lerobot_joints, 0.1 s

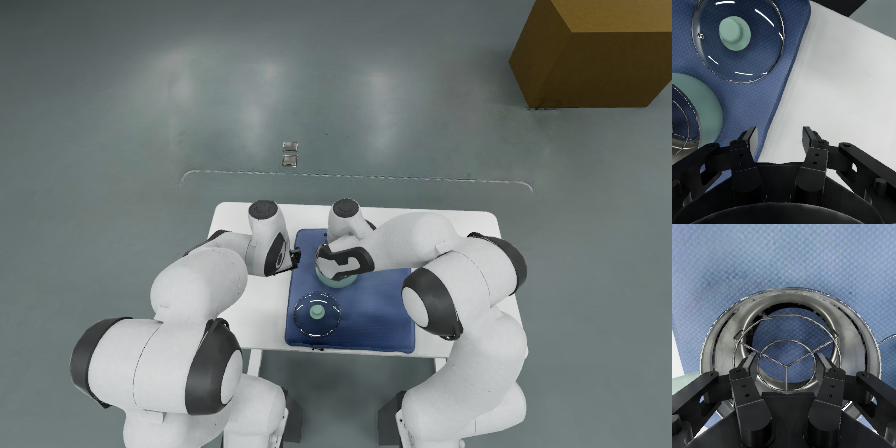R joints 10 17 19 -133 -8 152 84, 463 20 96, 4 5 -100, -100 7 -3, 56. L joints -10 -13 2 -156 1 142 107, 390 197 167, -1 -1 -100, -34 94 0, 48. Camera -80 12 1181, 53 2 -84, 3 -100 0
{"right_j1.pos": 10.2, "right_j2.pos": 16.9, "right_j3.pos": 18.8, "right_j4.pos": -133.2, "right_j5.pos": -7.9, "right_j6.pos": 152.2, "right_j7.pos": 83.9, "right_grip.pos": 66, "left_j1.pos": -10.0, "left_j2.pos": -13.1, "left_j3.pos": 2.5, "left_j4.pos": -155.8, "left_j5.pos": 0.6, "left_j6.pos": 142.3, "left_j7.pos": 107.1, "left_grip.pos": 56}

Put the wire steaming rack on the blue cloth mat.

{"right_j1.pos": 8.1, "right_j2.pos": 8.0, "right_j3.pos": 21.3, "right_j4.pos": -134.1, "right_j5.pos": -1.7, "right_j6.pos": 144.6, "right_j7.pos": 79.4, "right_grip.pos": 19, "left_j1.pos": -10.0, "left_j2.pos": -13.1, "left_j3.pos": 2.5, "left_j4.pos": -155.8, "left_j5.pos": 0.6, "left_j6.pos": 142.3, "left_j7.pos": 107.1, "left_grip.pos": 56}
